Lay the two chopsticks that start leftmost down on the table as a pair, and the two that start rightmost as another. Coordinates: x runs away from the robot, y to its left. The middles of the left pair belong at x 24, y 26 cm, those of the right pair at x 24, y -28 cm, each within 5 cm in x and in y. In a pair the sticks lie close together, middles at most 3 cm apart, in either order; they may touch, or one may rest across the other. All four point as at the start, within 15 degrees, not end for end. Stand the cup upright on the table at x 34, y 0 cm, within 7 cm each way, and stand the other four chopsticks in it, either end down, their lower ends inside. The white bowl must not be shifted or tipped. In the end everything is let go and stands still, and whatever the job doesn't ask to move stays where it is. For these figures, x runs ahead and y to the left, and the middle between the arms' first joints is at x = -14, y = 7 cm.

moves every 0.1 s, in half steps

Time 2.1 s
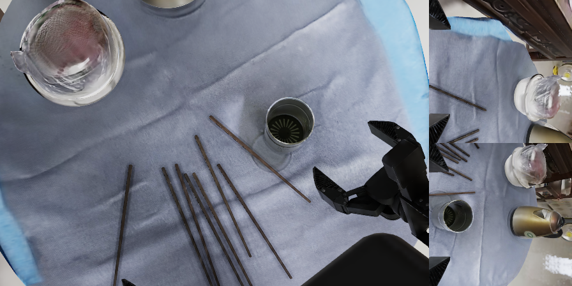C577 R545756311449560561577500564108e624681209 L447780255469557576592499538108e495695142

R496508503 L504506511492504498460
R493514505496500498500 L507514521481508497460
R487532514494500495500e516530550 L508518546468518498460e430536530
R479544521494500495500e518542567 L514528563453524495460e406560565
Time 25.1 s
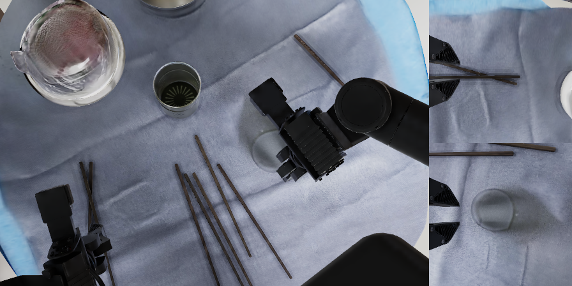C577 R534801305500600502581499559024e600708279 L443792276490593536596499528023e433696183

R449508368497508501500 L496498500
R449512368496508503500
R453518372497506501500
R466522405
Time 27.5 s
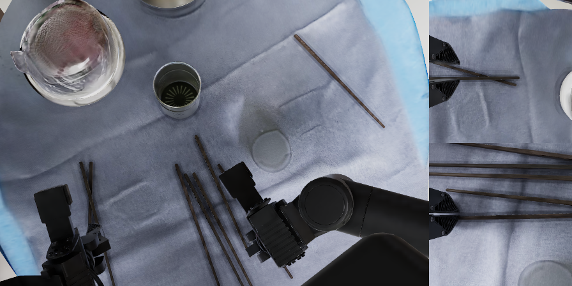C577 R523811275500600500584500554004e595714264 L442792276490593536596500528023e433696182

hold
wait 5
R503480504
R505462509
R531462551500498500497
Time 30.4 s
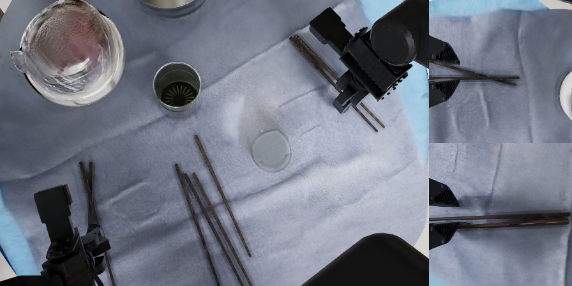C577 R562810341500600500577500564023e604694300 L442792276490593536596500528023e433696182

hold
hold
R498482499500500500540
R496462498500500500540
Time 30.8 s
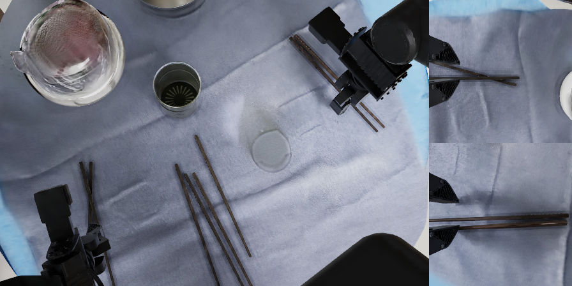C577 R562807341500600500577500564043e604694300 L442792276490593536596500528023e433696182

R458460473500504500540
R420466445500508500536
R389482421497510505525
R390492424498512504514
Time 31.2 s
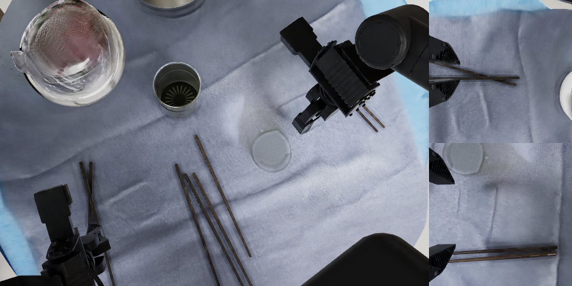C577 R546801332501600502581498558086e600700295 L442792276490593536596500528023e433696182

R389500423496512503500
R384504423496512503500
R389506428499512502500
R389508423498512504500
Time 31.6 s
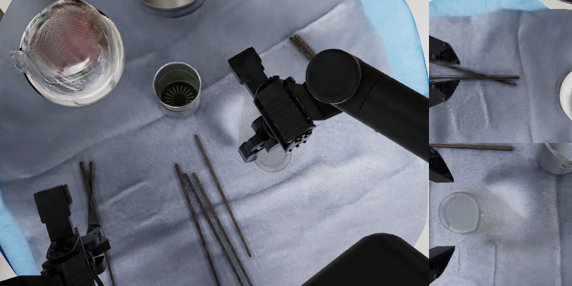C577 R523802318500600502586499551088e586708286 L442792276490593536596500528023e433696182

R389512421496510503500
R391516422497510501500
R392520429498510499500
R394524430497510501500
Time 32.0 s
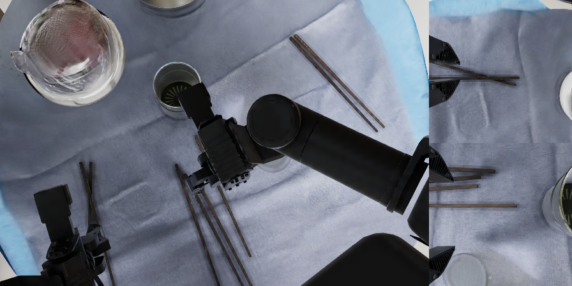C577 R501806303500600501590500543088e571711279 L442792276490593536596500528023e433696182

R426524450499508502500
R457524470e466492506
R486516488e486492515
R499504502
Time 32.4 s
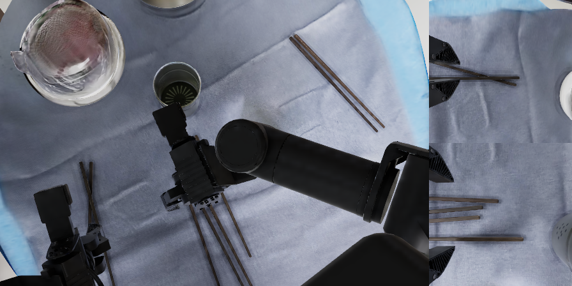C577 R493809297499600500591500541088e563710278 L442792276490593536596500528023e433696182

hold
hold
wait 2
R500512500
R499524502
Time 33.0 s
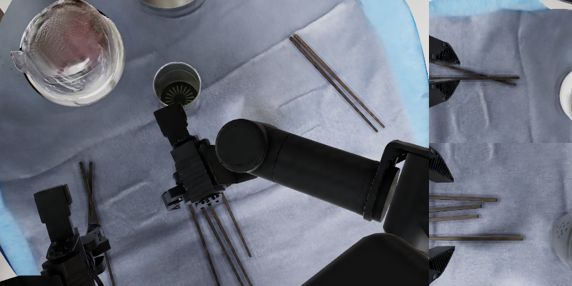C577 R493811297499600500591501541088e563710278 L442792276490593536596500528023e433696182

R500524500
R498520499
R498514499e493490519
R500510500e496490522
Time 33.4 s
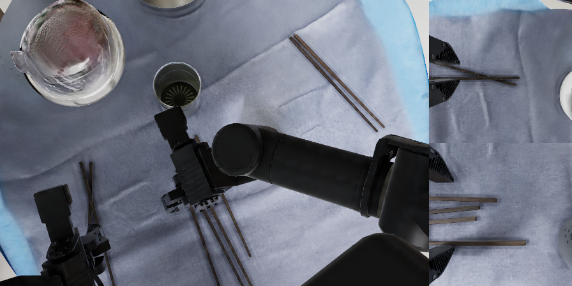C577 R493815297499600500591501540088e561709280 L442792276490593536596500528023e433696182

R505500509504498497484
R501490503501500498484
R497486501500500500472
R500488500500500500479
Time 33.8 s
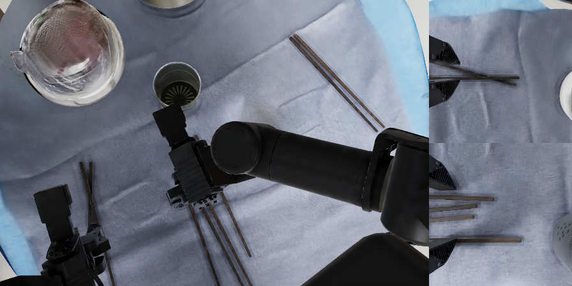C577 R493813298500600501591500541065e562708282 L442792276490593536596500528023e433696182

R502490496500500500468e511496514
R503492495500500500477e512496517
R504494506503498499460
R499494502500498500460
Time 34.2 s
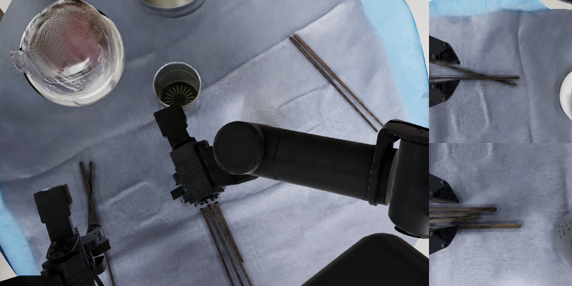C577 R493812297500600501592500540027e563708284 L442792276490593536596500528023e433696182

R500496500500500500468
R501498498500500500479
R501500498500500500479
R501500498500500500479
hold
R501480498
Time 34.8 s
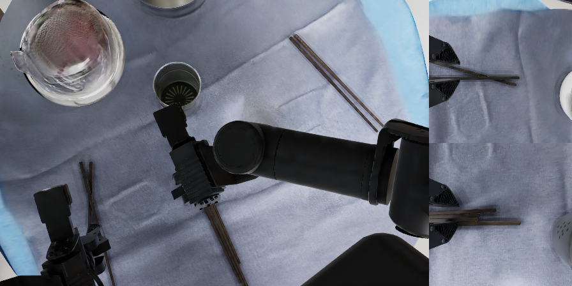C577 R493811297500600501591500540022e565708284 L442792276490593536596500528023e433696182

R501458498
R498416499512496512490
R500382500523490520490
R503370504534488530490
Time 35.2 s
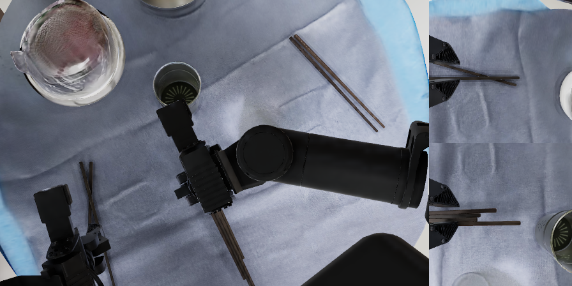C577 R493791299490599514590503544022e579710283 L442792276490593536596500528023e433696182

R497368510541486538490e613494497
R501370516542484536490e604484502
R498370521542482536490
R496372536542484536490
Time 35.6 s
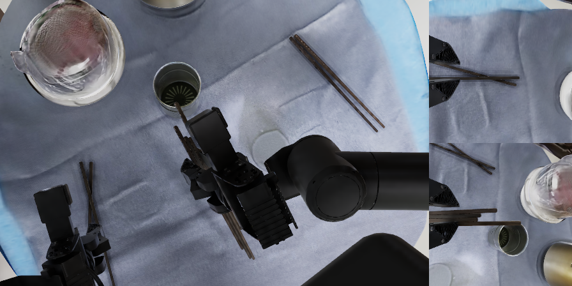C577 R492763306461582541582511556022e599706284 L442792276490593536596500528023e433696182

R497378543543484535490
R491384558543484535490
R489392568541486535490e564464507
R484408588543486535490e549470504
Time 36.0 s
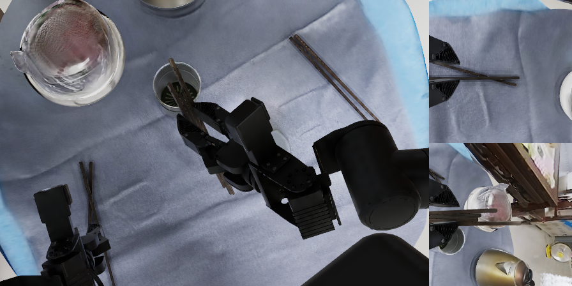C577 R488738320436551558572511569022e612699287 L442792276490593536596500528023e433696182

R478422599543486535490
R470450610542488532490
R462472617540490531490
R467496591526494519490
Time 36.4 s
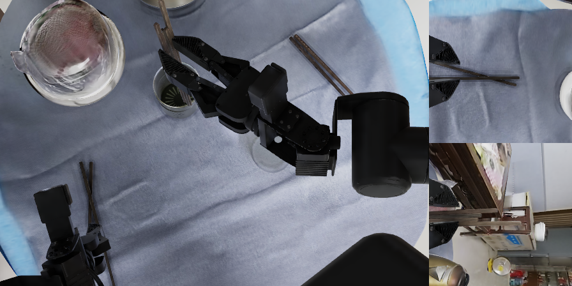C577 R481728341422517561562506578022e613698288 L442792276490593536596500528023e433696182

R476508562512498508490
R484500528505500504490e479516492
R495496511e491510491
hold
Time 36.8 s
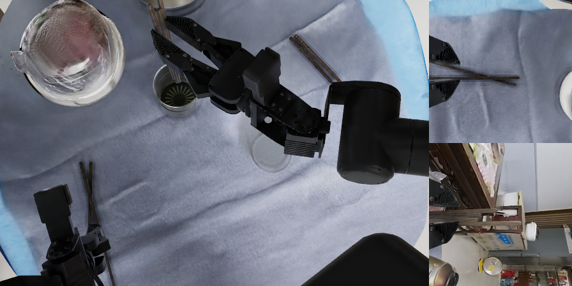C577 R479728346422512561562505578022e609701287 L442792276490593536596500528023e433696182

hold
hold
R501520498501500498509
R502540496
R504572491
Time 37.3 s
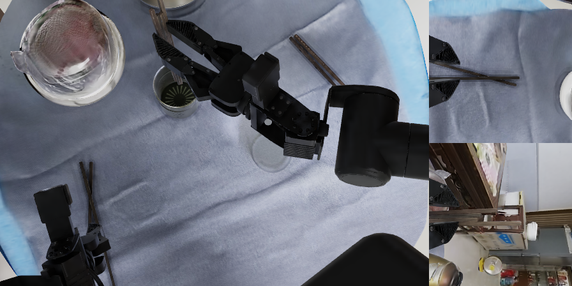C577 R479734346422512562562504578023e607703285 L442792276490593536596500528023e433696182

R504596487
R507606486
R507600486
R505576489
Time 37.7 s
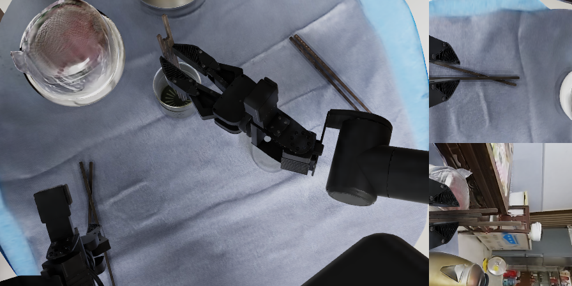C577 R480753344422512561562504578023e601708279 L442792276490593536596500528023e433696182

R504556491e472520471
R503534495e480514477
R504528497
R501524498
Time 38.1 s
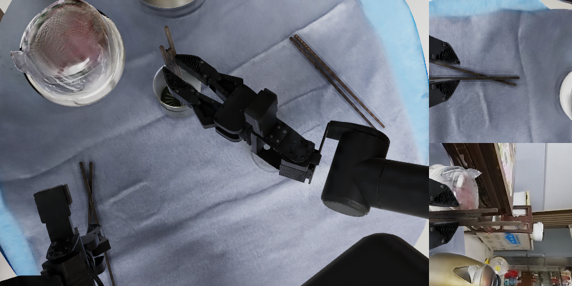C577 R480759343422511562562505578023e596711275 L442792276490593536596500528023e433696182

R502530496
R506536496499500497509
R504534495
R503532495
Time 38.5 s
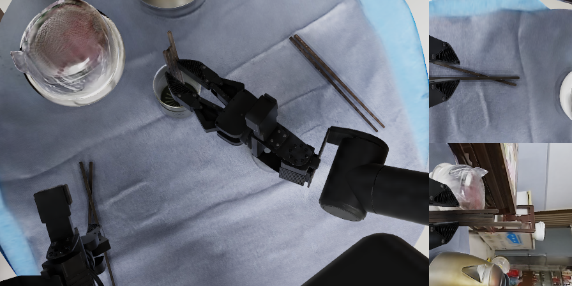C577 R481765343422512562562504578023e593712274 L442792276490593536596500528023e433696182

R501526494
R500524496
R502530496
R502526496
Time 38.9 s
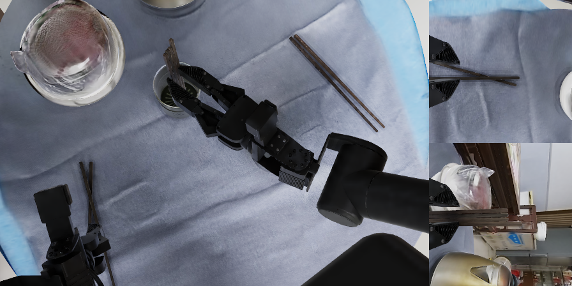C577 R482771342422512562562504578023e589713273 L442792276490593536596500528023e433696182

R499522497
R490514511489500495500
R482506527479500488500
R474496543470498483500
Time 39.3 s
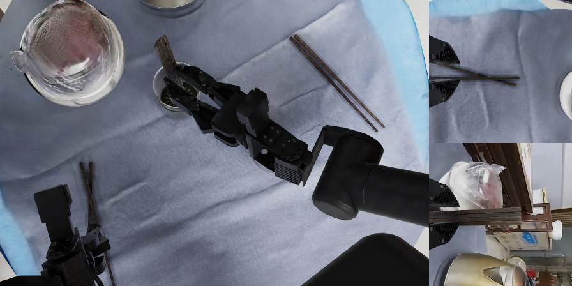C577 R480775345424526559563510577023e590712275 L442792276490593536596500528023e433696182

R467502553466498479500
R473498542475500483500
R479494530485500490500
R488496514493500496518
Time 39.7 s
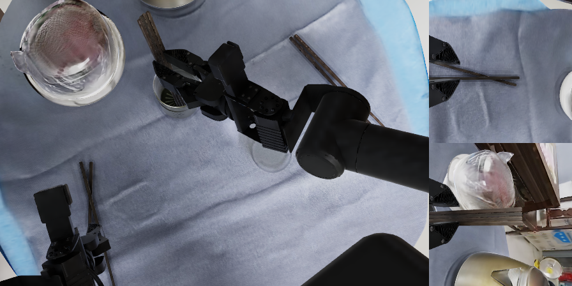C577 R475777351427544553564516575025e590709283 L442792276490593536596500528023e433696182

R495492511500500500518
R499498502500500500513
hold
hold
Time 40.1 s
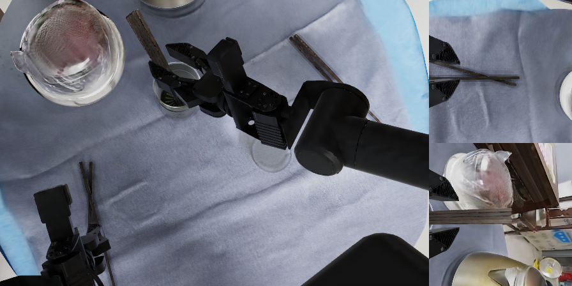C577 R475776352427544553564516575040e591709284 L442792276490593536596500528023e433696182

hold
R516488490
R533478478
R565478445
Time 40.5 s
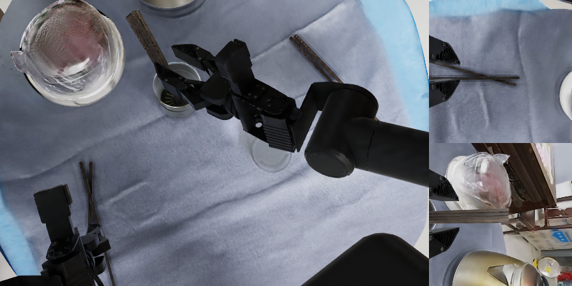C577 R479773349427543553564516575040e597707283 L442792276490593536596500528023e433696182

R587476418
R596482396
R590482388
R583488380e589468441
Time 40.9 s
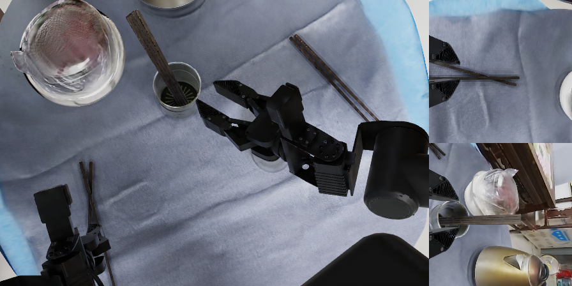C577 R497767330427543554564515575040e617701276 L442792276490593536596500528023e433696182

R578492378e577466438
R561498407
R542500438
R518498469
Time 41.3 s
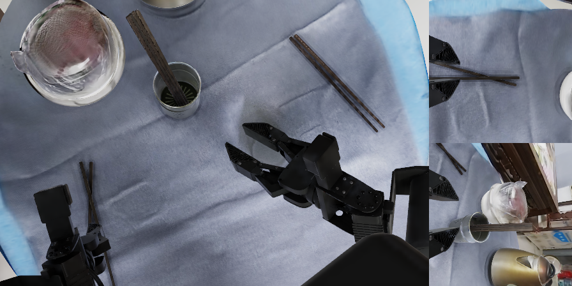C577 R508766314427544553564516575040e627696269 L442792276490593536596500528023e433696182

R506500487
hold
hold
hold
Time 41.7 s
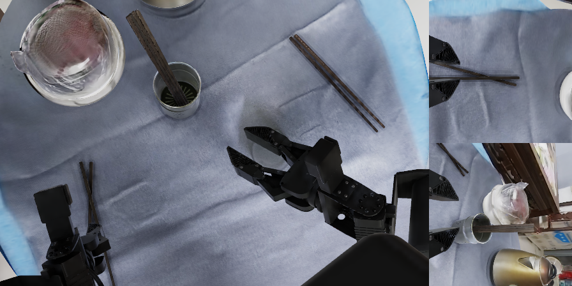C577 R508766313427544553564516575040e628696268 L442792276490593536596500528023e433696182

hold
hold
hold
hold
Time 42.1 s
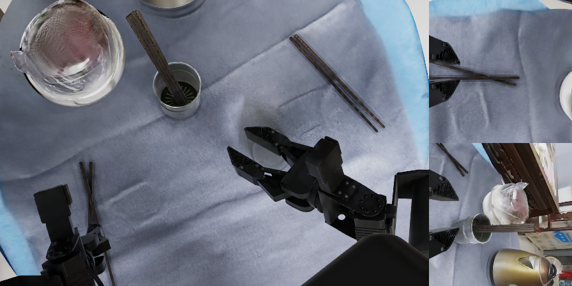C577 R508766313427544553564516575040e628696268 L442792276490593536596500528023e433696182

hold
hold
hold
hold
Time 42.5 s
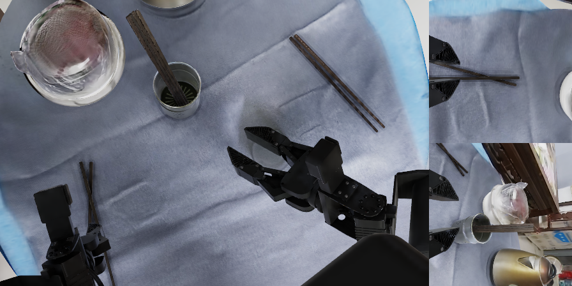C577 R508766313427544553564516575040e628696268 L442792276490593536596500528023e433696182

done
